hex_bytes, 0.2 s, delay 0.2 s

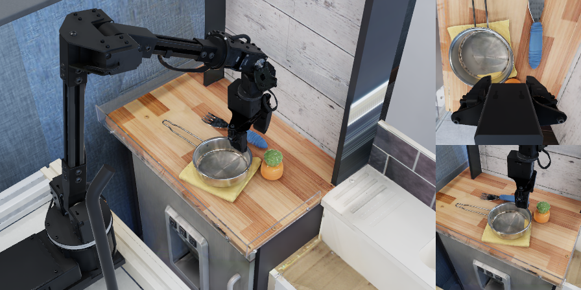R 51 739 739, 2 100 2, 64 -3 77, 48. Camera 816, 0 72 69, 100 0 0

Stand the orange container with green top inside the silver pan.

7F6805806800800800000
